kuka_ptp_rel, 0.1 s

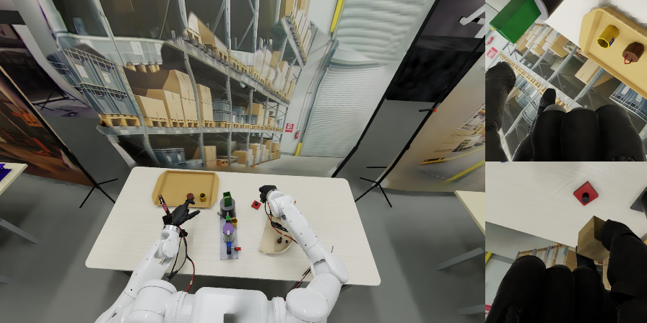R joints -47 -54 49 -99 -46 15 51, 558 -136 240, 6 47 -88, -99 16 1, 25, tips 14 -119 203, 15 -155 196, -3 -123 128, 10 -123 116, 29 -121 107. L joints 110 -47 -87 -121 13 15 9, 465 225 246, 55 -80 -26, 82 57 0, 44, tips -14 117 224, -9 168 206, -14 122 126, 0 125 114, 14 123 106. Camera -74 -20 1255, 66 1 -75, 5 -100 3

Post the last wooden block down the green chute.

R: PTP_REL {A1 1.31, A2 -1.84, A3 -0.91, A4 1.13, A5 0.12, A6 -1.20, A7 0.27}
R: GRIP(18.1)
L: GRIP(46.6)
